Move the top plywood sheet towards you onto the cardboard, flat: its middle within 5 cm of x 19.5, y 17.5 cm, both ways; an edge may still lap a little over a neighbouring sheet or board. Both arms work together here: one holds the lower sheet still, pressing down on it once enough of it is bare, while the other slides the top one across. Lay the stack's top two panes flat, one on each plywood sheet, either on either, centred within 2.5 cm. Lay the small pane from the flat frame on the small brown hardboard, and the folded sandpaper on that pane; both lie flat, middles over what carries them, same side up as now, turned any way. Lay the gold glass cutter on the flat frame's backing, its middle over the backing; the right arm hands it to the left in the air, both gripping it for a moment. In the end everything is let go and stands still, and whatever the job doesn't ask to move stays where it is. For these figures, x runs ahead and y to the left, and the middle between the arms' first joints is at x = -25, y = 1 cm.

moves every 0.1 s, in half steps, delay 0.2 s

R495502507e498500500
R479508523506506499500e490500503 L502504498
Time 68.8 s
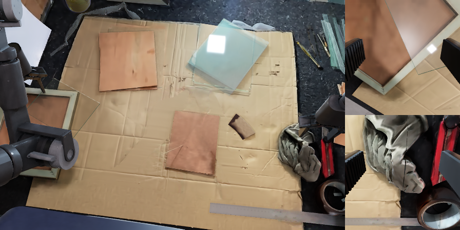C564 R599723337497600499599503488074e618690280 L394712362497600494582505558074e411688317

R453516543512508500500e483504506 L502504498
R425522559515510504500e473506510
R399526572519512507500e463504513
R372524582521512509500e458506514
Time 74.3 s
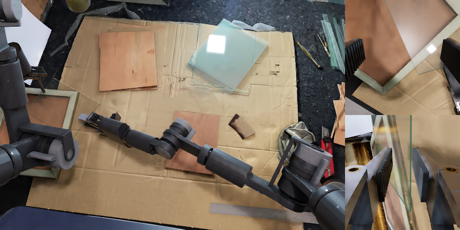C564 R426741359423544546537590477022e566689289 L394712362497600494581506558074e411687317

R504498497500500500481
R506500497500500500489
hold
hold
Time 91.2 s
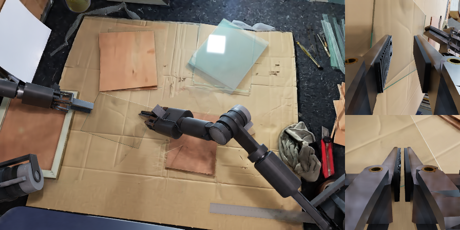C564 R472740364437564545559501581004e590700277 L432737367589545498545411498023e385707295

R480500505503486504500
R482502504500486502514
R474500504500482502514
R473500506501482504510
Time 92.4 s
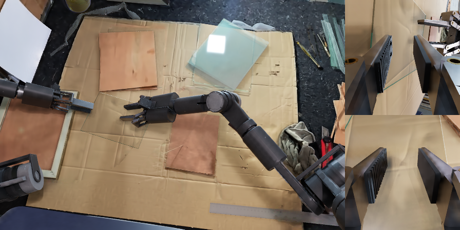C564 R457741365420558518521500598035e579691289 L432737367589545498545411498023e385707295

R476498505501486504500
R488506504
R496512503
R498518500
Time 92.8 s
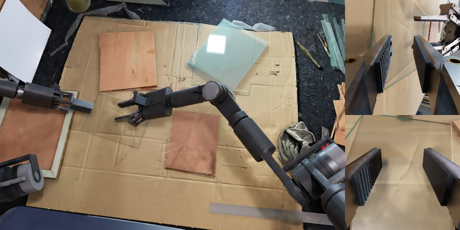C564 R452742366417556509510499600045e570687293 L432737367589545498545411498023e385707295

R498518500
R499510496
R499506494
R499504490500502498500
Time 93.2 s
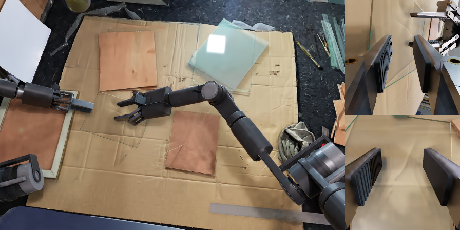C564 R452743367417555509510499600045e568686293 L432737367589545498545411498023e385707295

R500502486
R499502478499500496500e520504499
R498504472e522504499
R499502478
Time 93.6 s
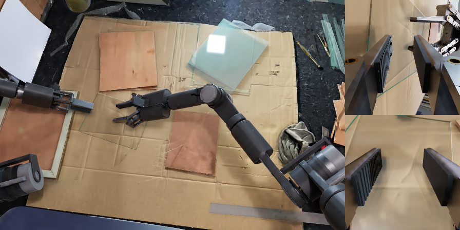C564 R451743365417555510511499599045e569688292 L432737367589545498545411498023e385707295

R501502480499500496500
R498502474
R498502472499500496500
R498504472
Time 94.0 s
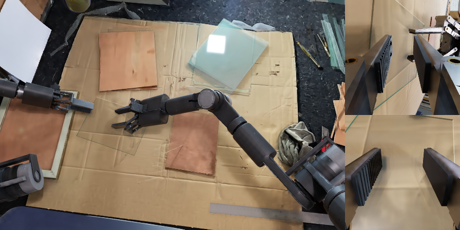C564 R450743360419558510511499599045e574689291 L432737367589545498545411498023e385707295

R498502472501500496500
R498502472
R498502470499500496500
R498502472
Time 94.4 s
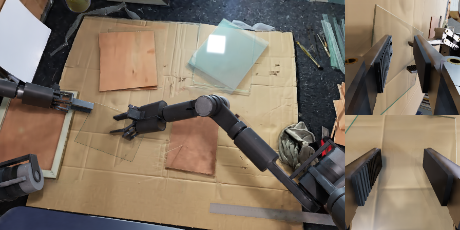C564 R450743354420560510512499599045e577690290 L432737367589545498545411498023e385707295

R498502472499500496500
R498502472
R496500472501500496500
R498502472
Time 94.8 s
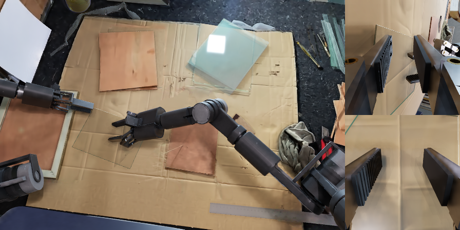C564 R449743348422562510512500599045e579691288 L432737367589545498545411498023e385707295

R498502482
R500502486
R500502482500500498500
R499502480
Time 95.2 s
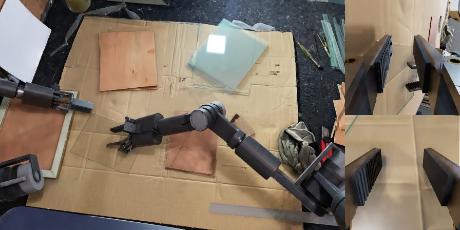C564 R448743344423563510513499599045e580692288 L432737367589545498545411498023e385707295

R498502482499500496500
R500504484
R498500484
R500502488
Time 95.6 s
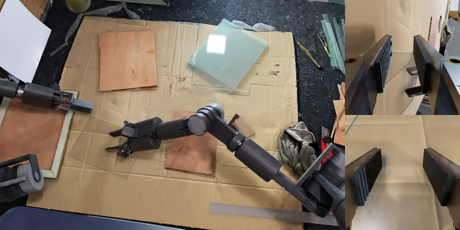C564 R448743340424564511513500599045e581692287 L432737367589545498545411498023e385707295

R501502490
R501502490
R498502488500500498500
R499502490
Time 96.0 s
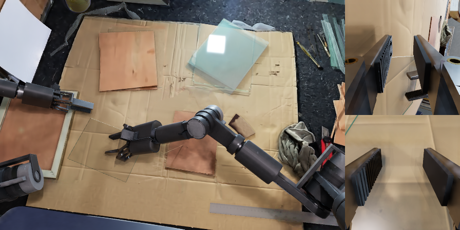C564 R448743338424565510513499599045e582693287 L432737367589545498545411498023e385707295

R499502492
R501502492
R501502492500500498500
R501502494
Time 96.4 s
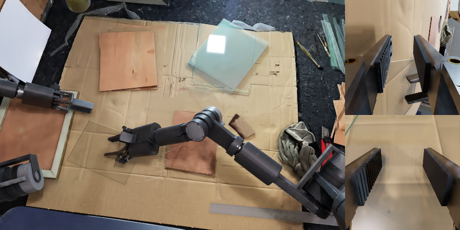C564 R447743336425565510513499599045e582693286 L432737367589545498545411498023e385707295

R499500494
R501502494
R501502494
R499502496498502498500
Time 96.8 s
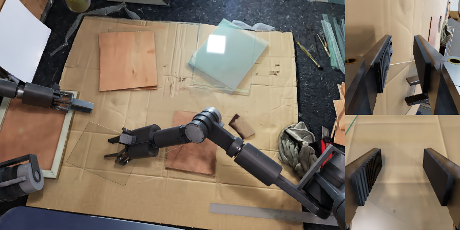C564 R447743334425566510513499599045e582693286 L432737367589545498545411498023e385707295

R499502496
R499500494
R501502494
R501502494
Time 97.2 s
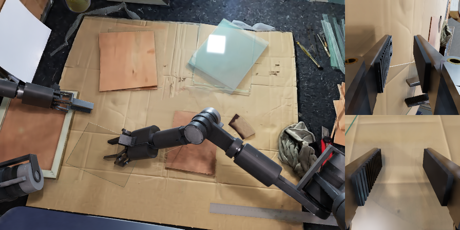C564 R447743334426566510514500599045e582693286 L432737367589545498545411498023e385707295

R501500496
R499500494
R499502496
hold
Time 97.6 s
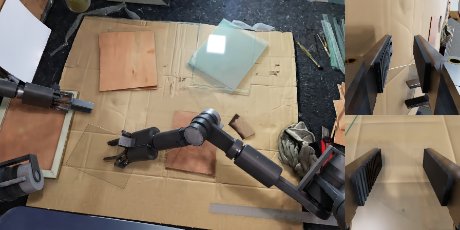C564 R447743332426566510514500599045e582694286 L432737367589545498545411498023e385707295

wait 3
R502502498
R501502496500500498500
R503502492
R504500485502498498500
R507502479499498496500
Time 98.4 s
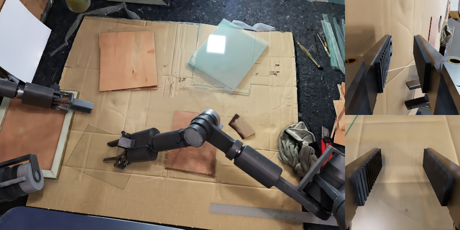C564 R447743332426567510514500599045e583694286 L432737367589545498545411498023e385707295

R509502475499500494500
R509500475
R506500473499498496500
R506502471499498494500
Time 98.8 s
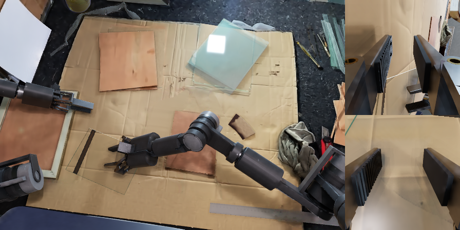C564 R448743327428569510514500599045e584694286 L432737367589545498545411498023e385707295

R505500479
R503500479
R504502473499500496500
R504502469
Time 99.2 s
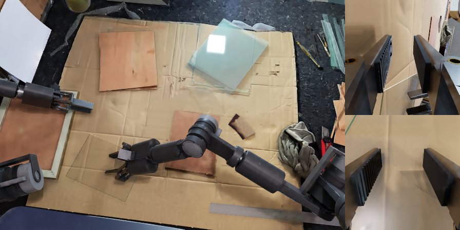C564 R449743322430571509513500599045e585694285 L432737367589545498545411498023e385707295

R501500478500500498500
R501502478499500496500
R502502471
R502502469499498496500
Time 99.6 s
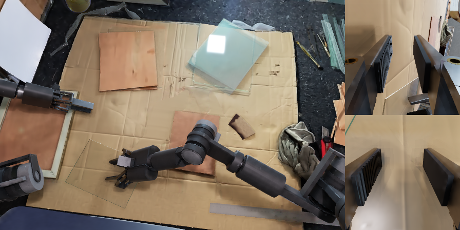C564 R450743317432572509513500599045e585695284 L432737367589545498545411498023e385707295

R503502475
R499500476
R498502472499498496500
R500502470
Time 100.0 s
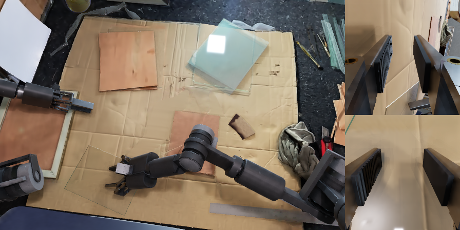C564 R450743312433574509513500599045e585695284 L432737367589545498545411498023e385707295

R499500478
R501502476
R500502474
R500502472
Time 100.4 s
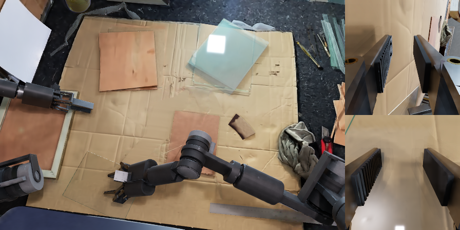C564 R450743306434575508512500599045e584696283 L432737367589545498545411498023e385707295

R499500476
R499502478e499496504
R499502480e499494506
R500500482
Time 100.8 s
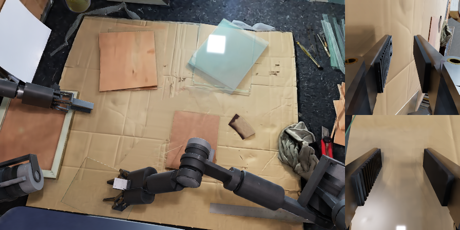C564 R450743301434575508512500599045e584697281 L432737367589545498545411498023e385707295

R500500484
R500502484
R500502484
R500502488
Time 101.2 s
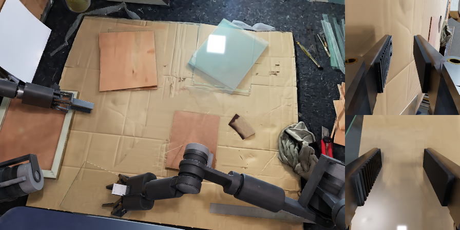C564 R449743298434575508512500599045e585697282 L432737367589545498545411498023e385707295

R501502490e499492510
R501500490e498490512
R501500492502498498500
R501502492
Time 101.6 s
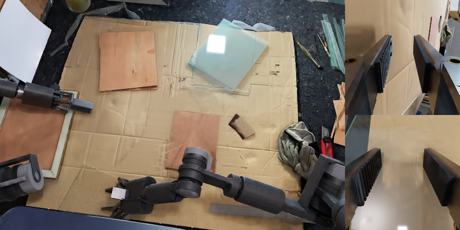C564 R449743296434575508512500599045e585697282 L432737367589545498545411498023e385707295

R499500492
R501502494
R501502494
R501500494
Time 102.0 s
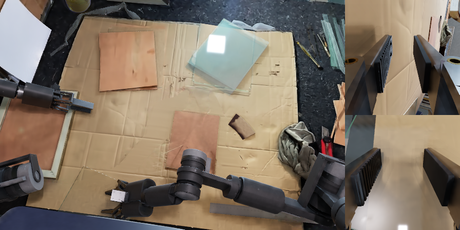C564 R449743294435575508511500599045e584696282 L432737367589545498545411498023e385707295

R501500494e499492510
R499502494e500490512
R501502496
R501500496
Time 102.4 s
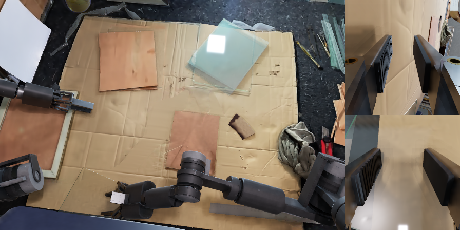C564 R449743292435575508511500599045e585696283 L432737367589545498545411498023e385707295

R501500494
R499502494
R499502494
R501500494e500490512
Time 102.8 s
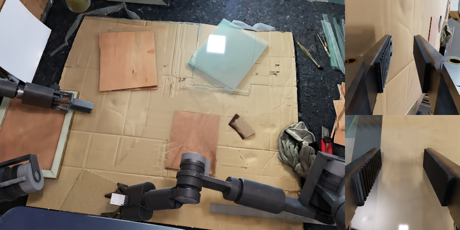C564 R449743292435575508511500599045e585695284 L432737367589545498545411498023e385707295

R501500494e502488514
hold
hold
hold
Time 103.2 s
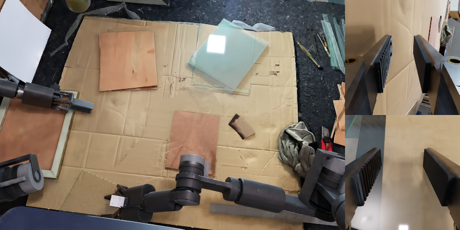C564 R449743290435575508511500599045e585694285 L432737367589545498545411498023e385707295

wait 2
R500490500500500500515
R500478500500500500515
R500480502500500500511
R500478498492506503493
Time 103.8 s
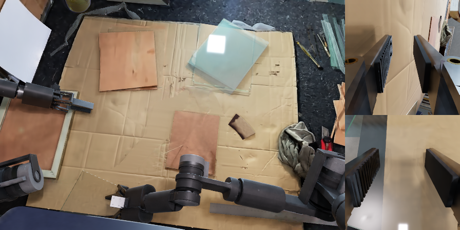C564 R450743290436576507511500599053e585694285 L432737367589545498545411498023e385707295

R501472496484510504492
R502472498482512504493e508490511
R500480502488510504500e508488513
R505484495485510506500
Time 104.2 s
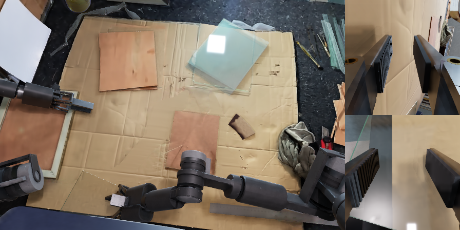C564 R450739288435576504516509598050e585694285 L432737367589545498545411498023e385707295

R508484487475516509500
R514488484473520508500
R516490482471520508500
R515492480471520510500e535512479
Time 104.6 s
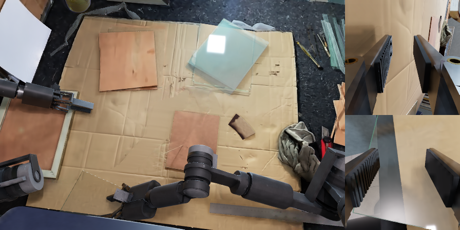C564 R451735287431573500525524594049e589694285 L432737367589545498545411498023e385707295

R517494479473520508500e538508481
R513498490486510504500
R511498488484510504500
R513494480475518508500
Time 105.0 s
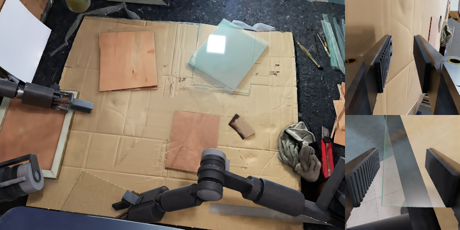C564 R454733283427568496535542583049e594697280 L432737367589545498545411498023e385707295

R510498486482512504500
R510500486482510504500e525498492
R510496484475518508500e534500485
R511502490484510504500
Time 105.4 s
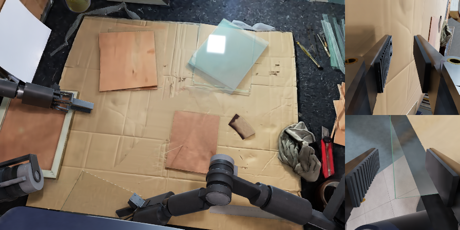C564 R456732279423564493541557572049e599700275 L432737367589545498545411498023e385707295

R511502490484510504500
R512500486477518507500
R509502489484512504500
R509502489484510504505e523496493
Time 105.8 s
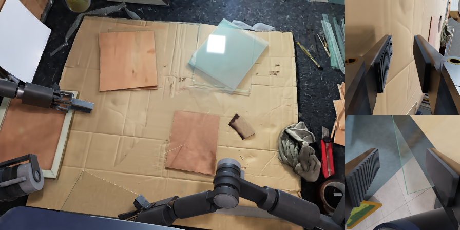C564 R458732277421561492544566561049e604700272 L432737367589545498545411498023e385707295

R509498489481514507505e529494490
R511504490484510504505
R509504489484510504505
R509502491482512504500
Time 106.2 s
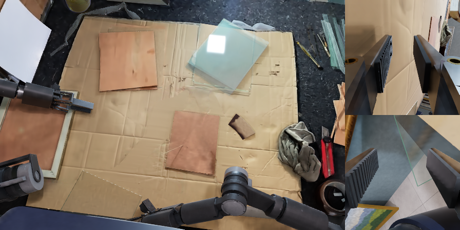C564 R460732274417555492547577544052e609701267 L432737367589545498545411498023e385707295

R507502489484510504500e520498487
R507502491488508504500e520494497
R507502493488508504500
R507502495488508504500
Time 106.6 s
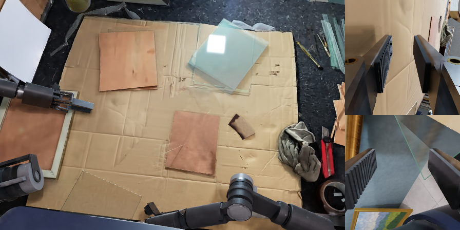C564 R461732272414551492547583531055e613702263 L432737367589545498545411498023e385707295

R505502495490506503500
R505502493490506501500e512494502
R503500494492506501500e513490506
R503500495494504503500
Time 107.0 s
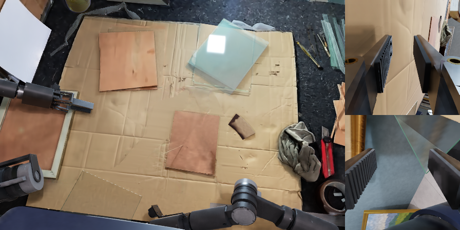C564 R462732271413548492546586521055e616702261 L432737367589545498545411498023e385707295

R504500497494504503500
R504502497494504501505
R503500495494504501505e509492507
R501500496494504503500e512490511
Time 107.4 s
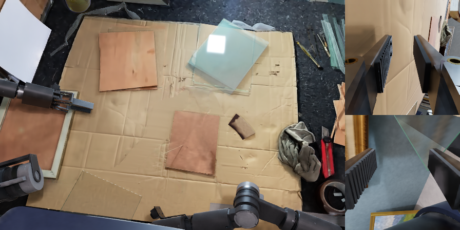C564 R463732271412547493545588516055e618701260 L432737367589545498545411498023e385707295

R503500495494502503500
R504500497494504501500
R504500497496504501500
R503500495494504503500
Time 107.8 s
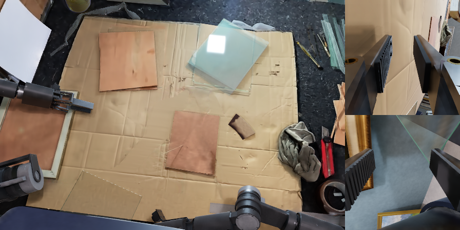C564 R463732269411545493544589510058e619700260 L432737367589545498545411498023e385707295

R504500497494504503500e509492507
R503502495494504501500e510490511
R501500496496502501500
hold
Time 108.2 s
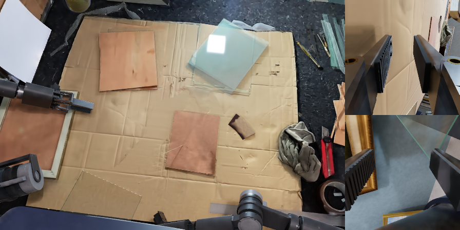C564 R463732268410543494543590505058e621700259 L432737367589545498545411498023e385707295

hold
hold
hold
R504508501500506500491
R506518501500512498491
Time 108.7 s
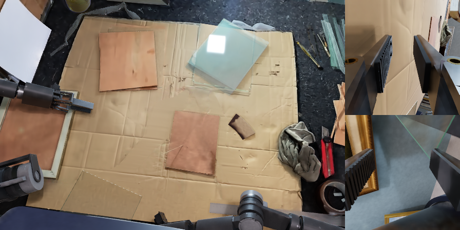C564 R464732268410543494543590503058e621699259 L432737367589545498545411498023e385707295

R507522495498512498483
R506520497500512500490
R506522497500512498484
R508520497500512498490e510482527
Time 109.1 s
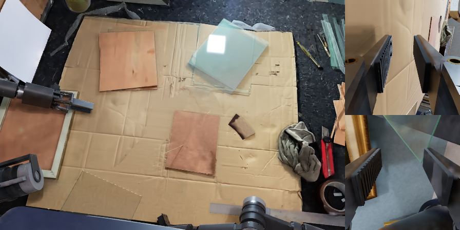C564 R465736269410544502544590500042e622701255 L432737367589545498545411498023e385707295

R501518494500506498492
R497520496
R494508499
R496510501500500498500
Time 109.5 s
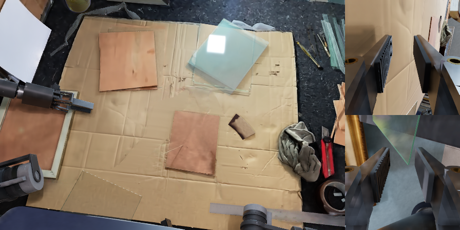C564 R466740269411545508545589496027e624699257 L432737367589545498545411498023e385707295

R494512501
R494510501
R492506499
R490502499
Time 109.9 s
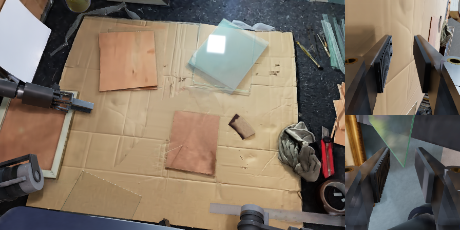C564 R465743269412546508546589496027e622700257 L432737367589545498545411498023e385707295

R490500501
R490502501
R490502499
R490500499
